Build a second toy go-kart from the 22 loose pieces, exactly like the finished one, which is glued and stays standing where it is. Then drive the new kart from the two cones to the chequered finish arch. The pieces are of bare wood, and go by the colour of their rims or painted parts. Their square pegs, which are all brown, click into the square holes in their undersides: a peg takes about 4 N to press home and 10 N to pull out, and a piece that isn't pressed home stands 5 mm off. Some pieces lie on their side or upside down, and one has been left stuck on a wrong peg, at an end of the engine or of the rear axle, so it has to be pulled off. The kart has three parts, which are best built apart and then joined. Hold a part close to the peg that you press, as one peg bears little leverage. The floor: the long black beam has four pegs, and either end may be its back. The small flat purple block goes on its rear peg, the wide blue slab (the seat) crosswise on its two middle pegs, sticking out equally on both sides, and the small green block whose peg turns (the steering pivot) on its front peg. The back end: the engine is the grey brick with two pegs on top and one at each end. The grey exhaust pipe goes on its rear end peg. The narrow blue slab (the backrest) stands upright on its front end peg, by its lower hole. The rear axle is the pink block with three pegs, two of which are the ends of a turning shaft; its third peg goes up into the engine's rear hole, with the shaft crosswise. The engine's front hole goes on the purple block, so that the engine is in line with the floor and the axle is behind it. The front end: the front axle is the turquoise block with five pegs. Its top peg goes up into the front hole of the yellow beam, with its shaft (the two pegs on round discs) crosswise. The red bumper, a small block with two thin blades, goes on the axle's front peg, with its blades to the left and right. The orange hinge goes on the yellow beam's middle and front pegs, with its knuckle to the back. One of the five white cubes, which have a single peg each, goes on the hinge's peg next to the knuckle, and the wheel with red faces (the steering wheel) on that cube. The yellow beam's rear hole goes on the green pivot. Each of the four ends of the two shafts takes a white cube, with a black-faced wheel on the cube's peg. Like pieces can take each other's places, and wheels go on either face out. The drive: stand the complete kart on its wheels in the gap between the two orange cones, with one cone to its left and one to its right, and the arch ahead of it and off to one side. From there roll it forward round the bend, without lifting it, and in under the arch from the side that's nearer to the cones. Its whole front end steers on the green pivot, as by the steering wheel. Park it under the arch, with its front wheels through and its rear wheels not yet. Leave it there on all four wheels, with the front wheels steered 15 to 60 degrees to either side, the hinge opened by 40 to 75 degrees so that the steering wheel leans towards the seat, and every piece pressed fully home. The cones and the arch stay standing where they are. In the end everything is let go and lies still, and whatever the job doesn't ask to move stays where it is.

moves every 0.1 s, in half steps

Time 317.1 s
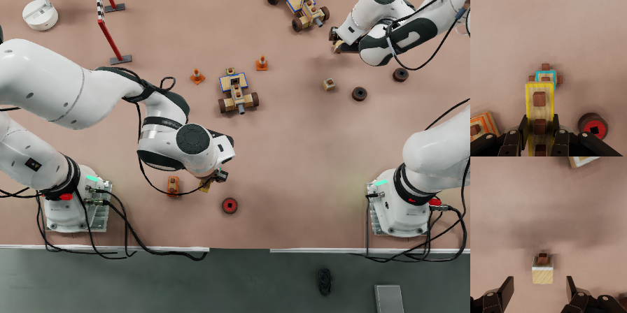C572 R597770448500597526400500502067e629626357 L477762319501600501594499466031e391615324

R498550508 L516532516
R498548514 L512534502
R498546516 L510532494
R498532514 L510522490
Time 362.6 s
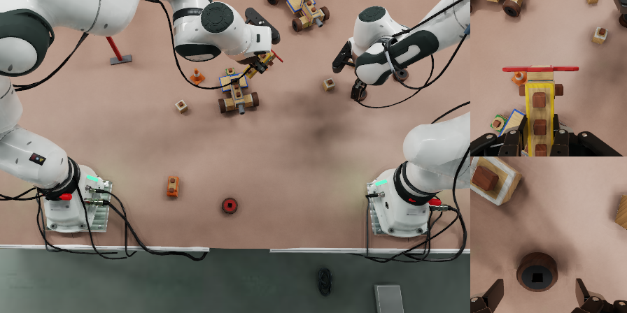C572 R613779400524596485556499583087e630621348 L515737404529592525565500424031e396626353

R486518502500502506500
R486518502500500506500
R486518504500500506500
R486518504500500506500
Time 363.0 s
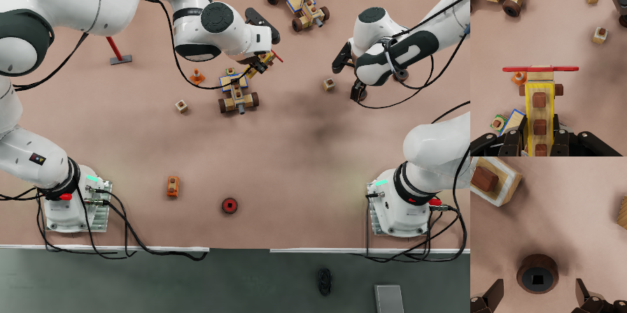C572 R613780400524596485556499583087e630621348 L515737404529592525565500424031e396626353

R488514502
R490512502
R490508504
R492508504
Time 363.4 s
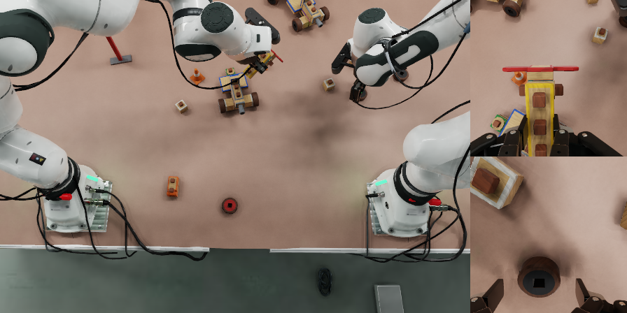C572 R612781400523596485556500583087e631622349 L515737404529592525565500424031e396626353

R494508504500502504460
R496506502500502502460
R498504500500500502460
R500502500500500500460
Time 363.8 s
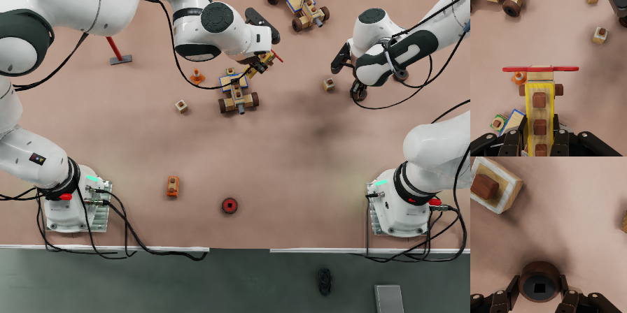C572 R612782400521597485556500583052e631622350 L515737404529592525565500424031e396626353

R500500500500500500460
R500500500500500500460
R500500500500500500460
R500500500500500500460
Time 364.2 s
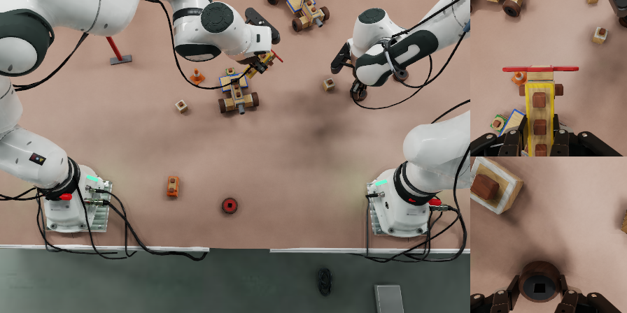C572 R612782400522597485556500583051e631622350 L515737404529592525565500424031e396626353

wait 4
R502502500
R502504500
hold
hold
R502504498
R502504498
R500504498
R500504498
R500504498
R500504498
R500484498
R500466498
R494432498500506502490
R490400498500512500490
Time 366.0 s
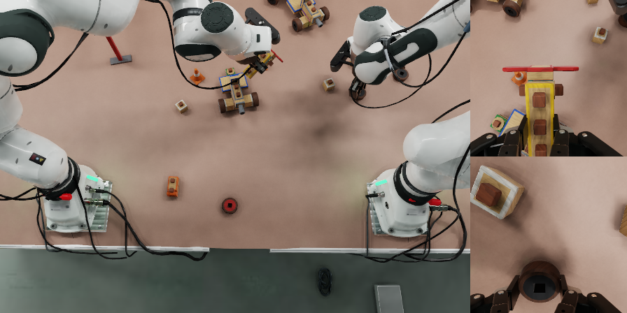C572 R610779401519597484559502581051e630621348 L515737404529592525565500424031e396626353

R470384499502528498490
R448382499504544496490
R428392495502554496490
R414406494500562496490
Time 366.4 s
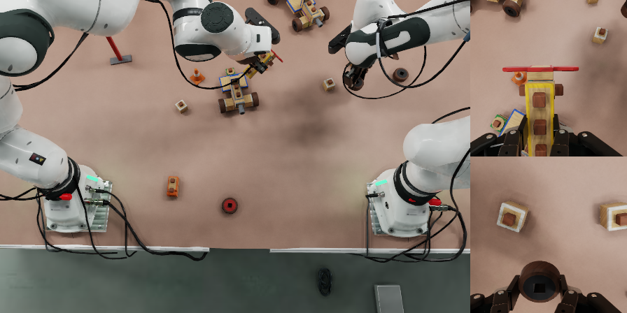C572 R602765403515597482575500566051e625617338 L515737404529592525565500424031e396626353

R414422494498558498490
R420432491496552498490
R432450491496540500490
R438464489496532500490
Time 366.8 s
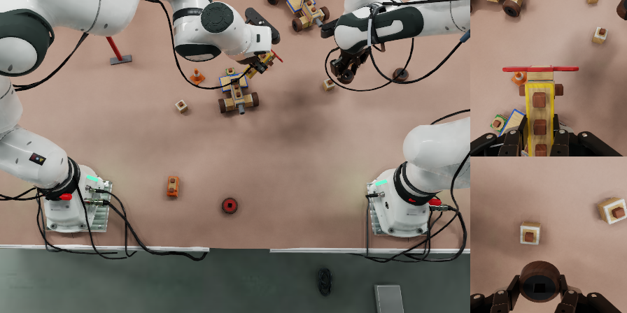C572 R591757404512597479590499544051e623617336 L515737404529592525565500424031e396626353

R454496487496522502490
R466522485494514502490
R476534482494508504490
R480538488494504504490
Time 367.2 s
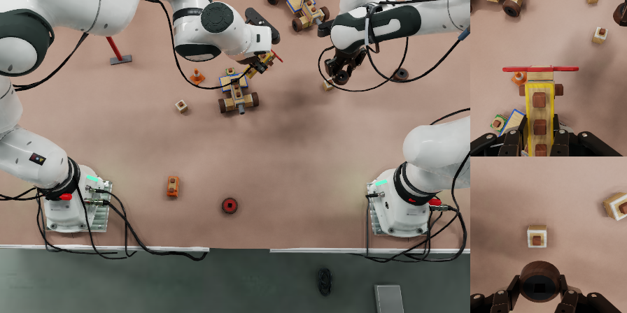C572 R588759403511597477593499538051e624617338 L515737404529592525565500424031e396626353

R486528492
R490514494
R492502498
R494494500
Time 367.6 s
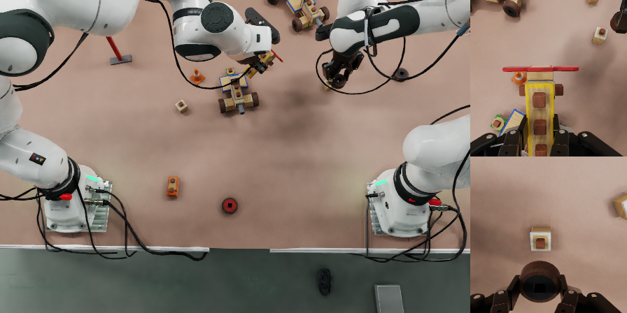C572 R587763402509596475593500537051e625619342 L515737404529592525565500424031e396626353

R496492500
R496494500
R498494498
R498496498
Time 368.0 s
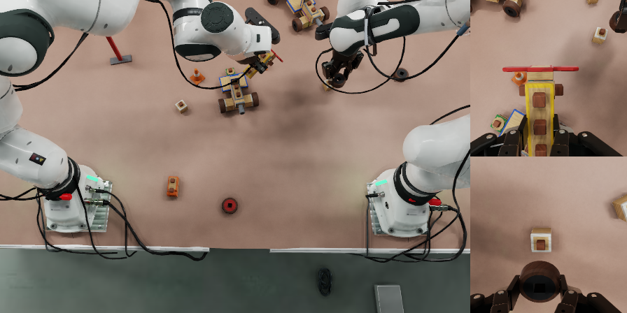C572 R586762403509597476593500537051e625619342 L515737404529592525565500424031e396626353

R498496496
R500496496
R502496496
R502496498
R504496498
R502496498
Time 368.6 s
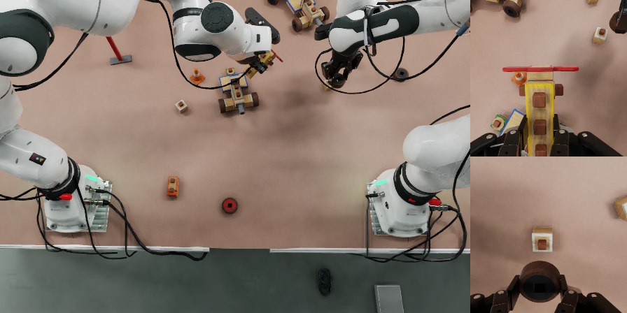C572 R586762403510597476593500537051e625619342 L515737404529592525565500424031e396626353

R502496498
R500496498
hold
hold
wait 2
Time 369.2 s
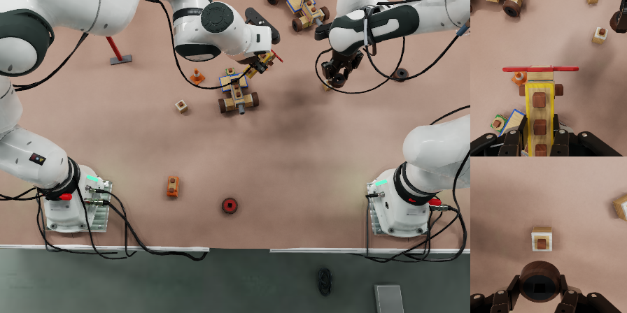C572 R586762403510596476593500538051e624619342 L515737404529592525565500424031e396626353

hold
hold
hold
hold
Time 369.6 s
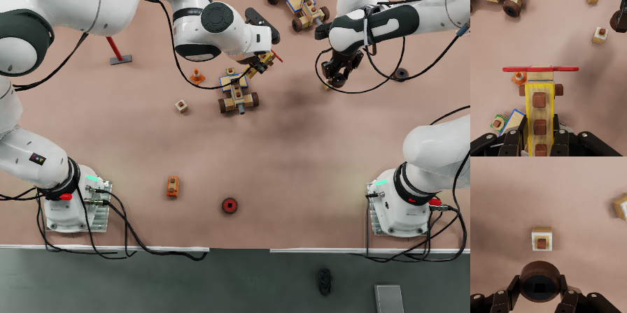C572 R586762403510597476593500537051e624619342 L515737404529592525565500424031e396626353

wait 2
R496506510
R492510524
R487514536
R483520546502500500490
R485534538
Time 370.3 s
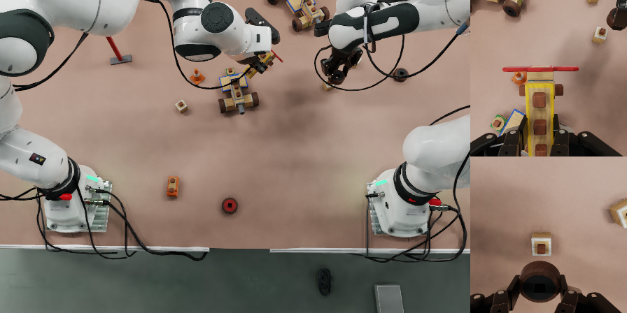C572 R585761406510597477593499537051e625619343 L515737404529592525565500424031e396626353

R487546528
R490550520
R490550518
R490542518
